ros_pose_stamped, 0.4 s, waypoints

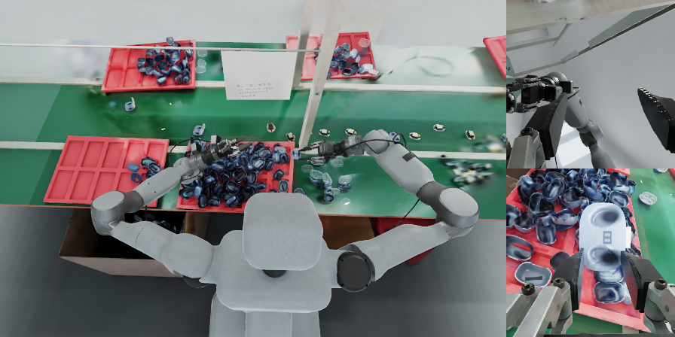R 486 -124 205, 10 87 -48, 94 8 33, 34. L 475 97 313, 20 -89 42, -21 38 90, 60. Camera -140 47 1247, 47 2 -88, 4 -100 0
right_pose: {position: {x: 0.4862, y: -0.1242, z: 0.2045}, orientation: {x: -0.519, y: -0.687, z: -0.438, w: 0.258}}
right_gripper: {position: 0.0343}
left_pose: {position: {x: 0.4753, y: 0.0971, z: 0.3126}, orientation: {x: 0.539, y: 0.025, z: 0.143, w: 0.830}}
left_gripper: {position: 0.0604}

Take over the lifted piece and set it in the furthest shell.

right_pose: {position: {x: 0.5259, y: -0.1850, z: 0.1490}, orientation: {x: -0.591, y: -0.711, z: -0.317, w: 0.210}}
right_gripper: {position: 0.0229}
left_pose: {position: {x: 0.4750, y: 0.0966, z: 0.3122}, orientation: {x: 0.540, y: 0.024, z: 0.143, w: 0.829}}
left_gripper: {position: 0.0597}
